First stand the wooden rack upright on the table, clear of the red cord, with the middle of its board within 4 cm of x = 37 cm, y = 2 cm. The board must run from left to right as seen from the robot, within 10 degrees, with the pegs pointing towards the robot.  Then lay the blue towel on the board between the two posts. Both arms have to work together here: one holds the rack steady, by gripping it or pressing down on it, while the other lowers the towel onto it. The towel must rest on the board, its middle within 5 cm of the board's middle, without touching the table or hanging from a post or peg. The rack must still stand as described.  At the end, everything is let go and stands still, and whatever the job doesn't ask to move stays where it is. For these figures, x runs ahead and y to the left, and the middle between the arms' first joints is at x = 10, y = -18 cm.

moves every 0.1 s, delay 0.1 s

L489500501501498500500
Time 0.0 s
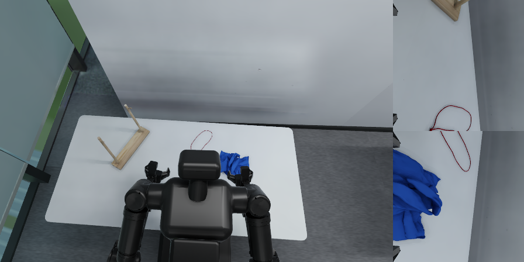C562 R569835366492557582599498511107e576773240 L451836370513558580598502482107e435775245

L478501502502495500500
L459503502502492500500e485496501
L447504502503490500500e479495502
L433505503504488502500
L427506503504486501500
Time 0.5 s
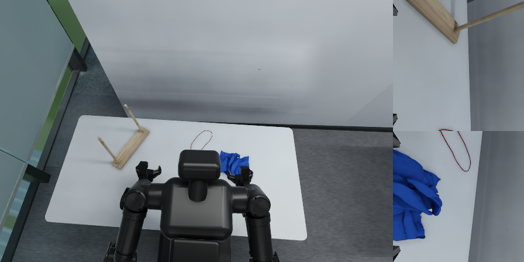C562 R569835366492557582599498511107e576773240 L433836372504553584600502495107e431774245

L424504505504485501500e486504509
L424503507505484501500e479505512
L428503507505487501500
L433503506504487501500
L442501506504488501500
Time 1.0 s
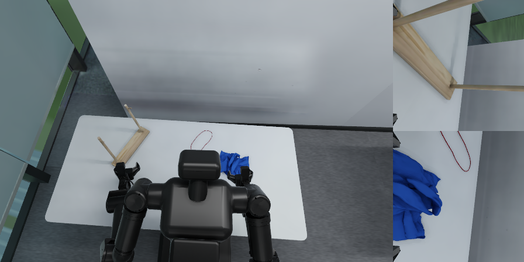C562 R569835366492557582599498511107e576773240 L397839374481547586598501521107e426777250

L451500506504490500500e483505514
L462500504503493500500e481500511
L471500503502496501500
L485500502501497500500
L495499502
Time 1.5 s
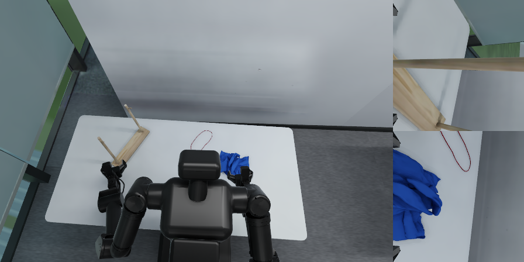C562 R569835366492557582599498511107e576773240 L377839376469543585594500534107e421780255

L499499501
L499499501
L499499501
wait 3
L496502511500500500460
L492504523500500500460
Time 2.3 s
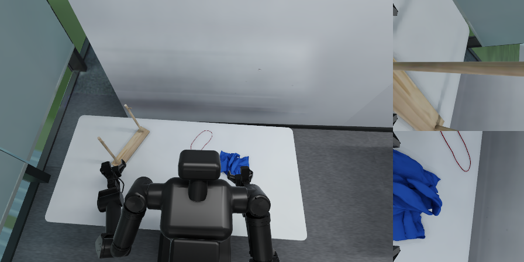C562 R569835366492557582599498511107e576773240 L376839377469543585594500535102e421780257

L491504528501500500460
L492503526501499500472
L495502518500499500460
L498500512500500500460
L499501506500500500460
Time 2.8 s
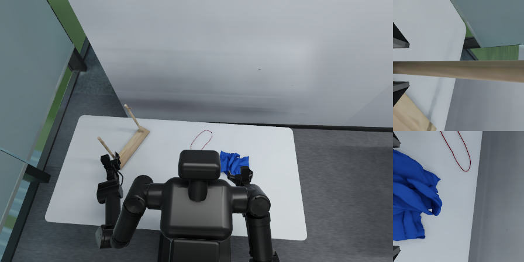C562 R569835366492557582599498511107e576773240 L372841387468542585593500536035e418785265

L499502504500500500473
L499496502499500500486e494496500
L500490500499501500485e493493496
L501485499500501501485
L501484499
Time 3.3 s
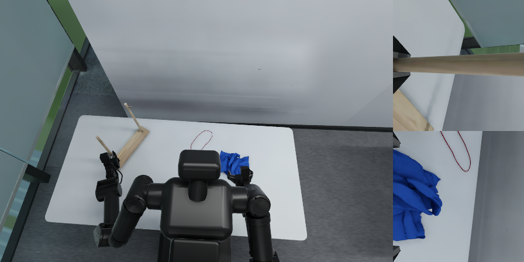C562 R569835366492557582599498511107e576773240 L371839389468543585593500536015e416784266

L501489500
L500494501
L500498500
L500497501
L500497501
L500497501
L500498500
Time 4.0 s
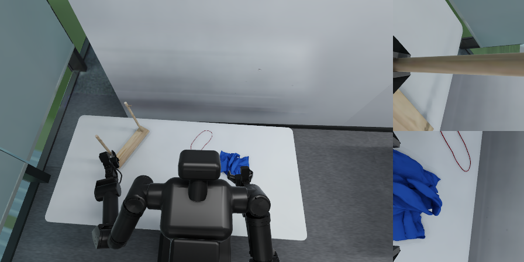C562 R569835366492557582599498511107e576773240 L371836389468543585594500535015e415783264

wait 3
R499501502499503500500 L510499499500505500490
R498502504498505501500 L520500497500510500490
R496501508497508501500e504510509 L534502494500518500490
R496501509496509501500e507512512 L544503491499523500490
R493501511496508501500 L551504488498525500490
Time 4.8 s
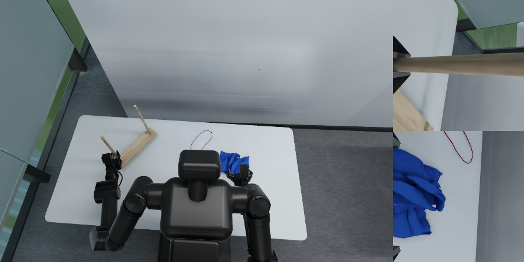C562 R569836367500561579600499501107e575776242 L382834388485541590599500517015e413779262

R494501511497509501500 L554503487499527500490
R493500511497510502500e494516515 L555503487499528500490
R494501511496510502500e498516517 L554504487499528501490
R495500512497509501500 L551505487499527501490
R495500512497510501500 L549505488498525500490
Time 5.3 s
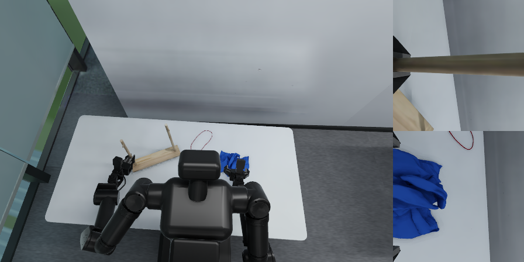C562 R567838371512567573599500484107e572784249 L410834382530541586594501467015e406772259

R494502510496510502500e488515518 L542506490498522500490
R494502510497509502500e494514519 L537506491499519500490
R496502509497507501500 L526512495500512500490
R495502508497507501500 L517517498500506500490
R496501507498506501500e498509514 L508517499
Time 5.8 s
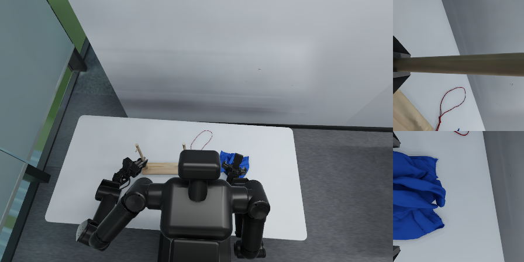C562 R565840375523573565595500467107e565790257 L428837378555542572579501439015e401771264

R496501506498504501500e504507512 L504514500
R499501504 L501510499
R499500502 L500505499
L500505498
L500505498
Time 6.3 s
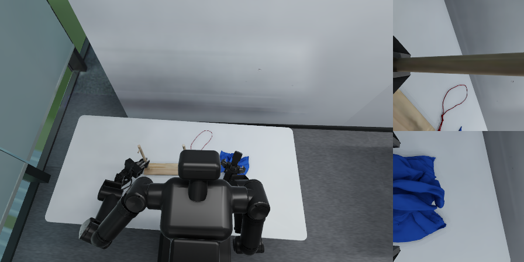C562 R564840377525574562593500462107e565793262 L430841378557541571578501438015e402773266

L500505498
L500505498
L500505498
L500505497
L500505497
L500505497
R503507508 L500505497
R506514516 L500505497
R511523525e520511524 L500505497
R513531529e526512529 L500505497
R512535523 L500505497
R504534515 L500505497
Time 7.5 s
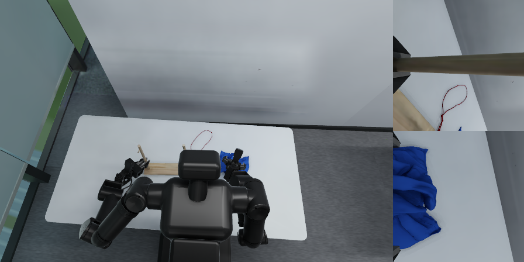C562 R569851386526574562593500462107e571797270 L430841378557541571578501438015e402773266

R501528507e516502512 L500505497
R500521503e520500509 L500505497
R500509498500499499460 L500505497
R497501494500499500460 L500505497
R497496493500500500460e515496497 L500505497
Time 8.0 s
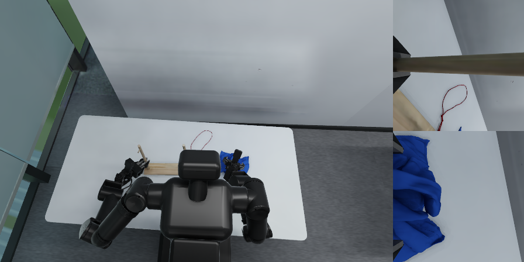C562 R569861388525574562593500463089e577798275 L430841378557541571578501438015e402773266

R497496493500500500460e519496499 L500505497
R498497494500499500460 L500505497
R497498493499499500460 L500505497
R498501493498499500460 L500505497
R499501495499499500460e512497502 L500505497
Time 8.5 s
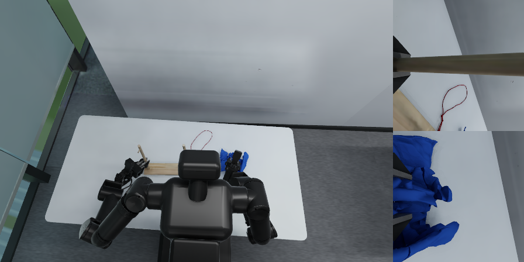C562 R568858386525573563593501463043e582796274 L430841378557541571578501438015e402773266

R500493496499500500460e515497502 L500505497
R500484497 L500505497
R499471501 L500505497
R501463502 L500505497
R502464502 L500505497
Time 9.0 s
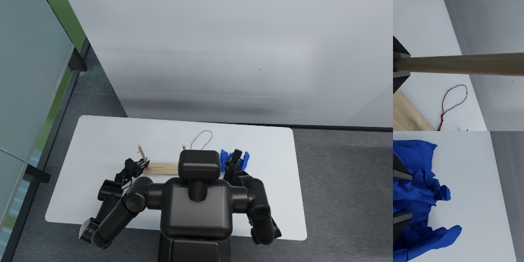C562 R567851385525575562593500463042e586795274 L430841378557541571578501438015e402773266

R502469502 L500505497
R502482501e508498503 L500505497
R502493502e507498503 L500505497
R500499501 L500505497
R499499501 L500505497
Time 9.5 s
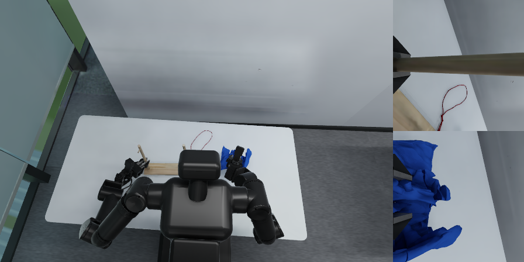C562 R568841385525574562593500463042e589794274 L430841378557541571578501438015e402773266

L500505497
L500505497
L500505497
L500505497
L500505497
L500505497
R493499492500494500490 L500505497
R485499485500488500490 L500505497
R474499472500477499490 L500505497
R466499464499468499490 L500505497
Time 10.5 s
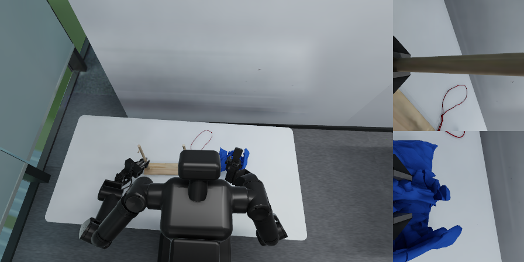C562 R563840382516574566597501475042e594791272 L430841378557541571578501438015e402773266

R464500457499464499490 L500505497
R464499457499463499490 L500505497
R464499456499462499490 L500505497
R464498457499462499490 L500505497
R463498456499462499490 L500505497
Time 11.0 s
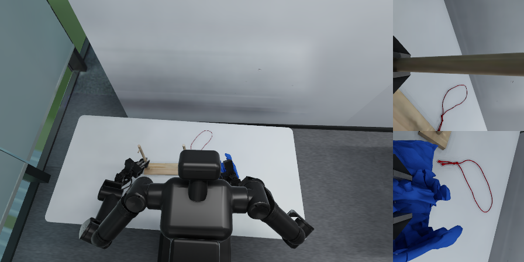C562 R544839362473574562592500540042e617775273 L430841378557541571578501438015e402773266

R463497458499463500490 L500505497
R462497461500463500490e512493527 L500505497
R460497464500463500490 L500505497
R455496470500463500490 L500505497
R452496477501463500490 L500505497
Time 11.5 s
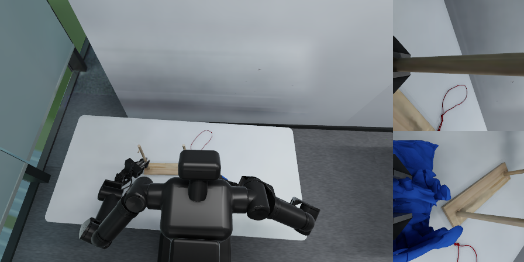C562 R524838341441575530545501589042e625770288 L430841378557541571578501438015e402773266

R445495487501465501490 L500505497
R442496493501466501490 L500505497
R437496504502481500490 L500505497
R434498511502496498490 L499505497
R430496513501504499490 L500505497
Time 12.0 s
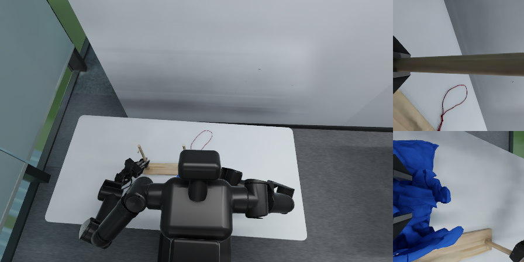C562 R496838337435576499498500600042e607787310 L430841378557541571578501438015e402773266

R431496518501508499490 L500505497
R437497526500515499490 L500505497
R442498533499520499490 L500505497
R456498541498528499490 L500505497
R468498546498534499490 L500505497
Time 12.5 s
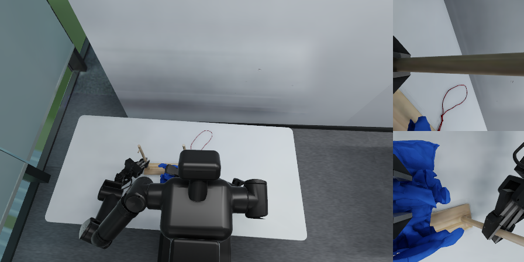C562 R466837352440578517525498597038e570800315 L430841378557541571578501438015e402773266

R483501543499535502467 L500505497
R495503550501538503467e491496515 L500505497
R502513547502537504467 L500505497
R506524543502536503490e499500501 L500505497
R506534519500520501490 L500505497
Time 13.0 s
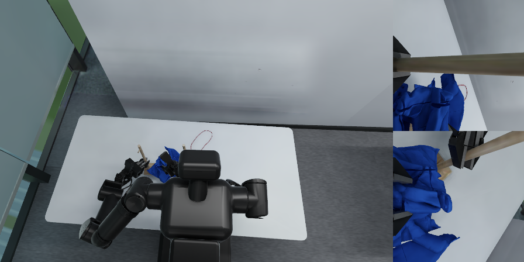C562 R459839373455574549573499568035e557800314 L430841378557541571578501438015e402773266

R502533505500507500490 L500505497
R501525500 L500505497
R501519497499501500490 L500505497
R501511497e505499506 L500505497
R502507496e504499507 L500505497
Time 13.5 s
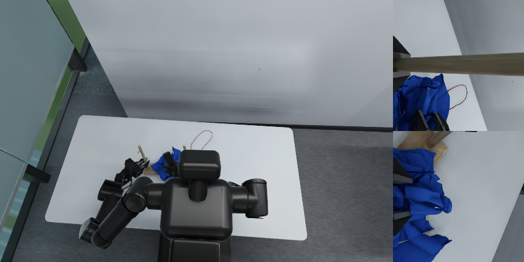C562 R460850377460573555582501557035e557801313 L430841378557541571578501438015e402773266

R502506496 L500505497
R502506496 L500505497
R502506497 L500505497
R502506497 L500505497
R502506496 L499505497
R502506496 L500505497
R502506496 L500505497
R502502496 L500505497
R502498496 L500505497
R502499497 L500505497
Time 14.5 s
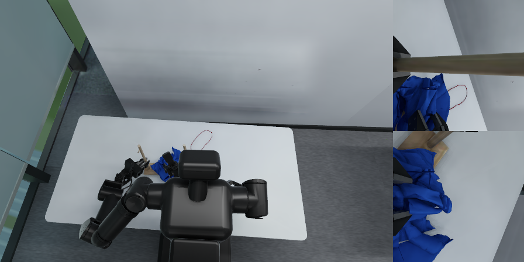C562 R460850377461574555582501558035e558800315 L430841378557541571578501438015e402773266

Re502499504 L500505497
R500502501500500499521e503499507 L500505497
R500503502501500499521 L500505497
R499505502501500500535 L500505497
R498507501500500500522 L499505497
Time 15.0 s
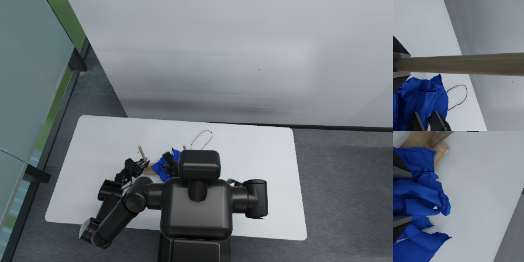C562 R460850377461574555582500558054e559800317 L430841378557541571578501438015e402773266

R497509502500500499531e501497513 L500505497
R496509504500500500522e500496515 L500505497
R497507507501499499530 L500505497
R497506506500499499520 L500505497
R497492500500497500512 L499505497498500500540
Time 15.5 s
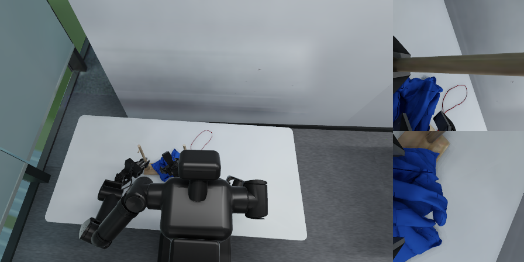C562 R459854379462574555582500557099e559799321 L430841378557541571578501438015e402773266

R501479496500496500500 L499505497498500500540
R507463491500493500500e519497513 L497502494499500500540
R511454486501491501500e523496515 L495498493500500500527
R517454478502490501500 L488496485500500500515
R522459468501490500500 L483494479500500500506
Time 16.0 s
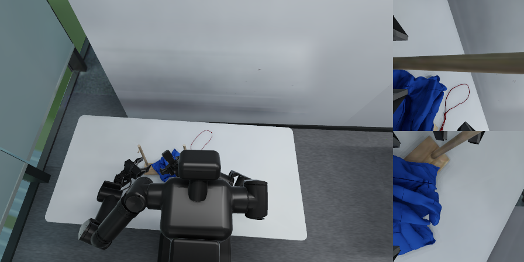C562 R462839373455575549574500567107e565798325 L428841376557542571578500437064e402772265

R524471467501491500500 L477494472
R523480467500492501500 L475493468
R520489472500494500500 L477495471
R515491479500495500500 L481496476
R508496488e511498501 L489497487
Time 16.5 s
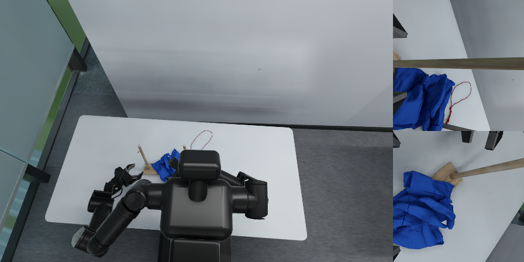C562 R472827358448574543564500577107e577798322 L418837363557542571578500437068e402765258

R503499497e506498503 L495500495
hold
hold
hold
hold
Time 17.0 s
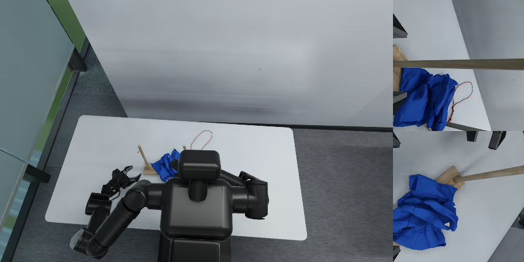C562 R473826356448574542562500578107e579797322 L417837361557542571578500437068e402764256

hold
hold
hold
hold
hold
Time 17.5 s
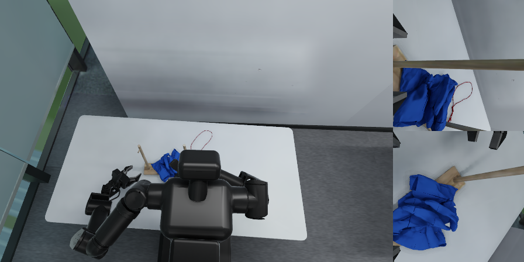C562 R473826356448574542562500578107e579797322 L416837361557542571578500437068e402764256

hold
hold
hold
hold
hold
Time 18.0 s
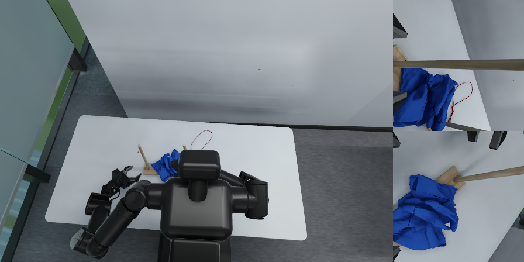C562 R473826356448574542562500578107e579797322 L416837361557542571578500437068e402764256

done
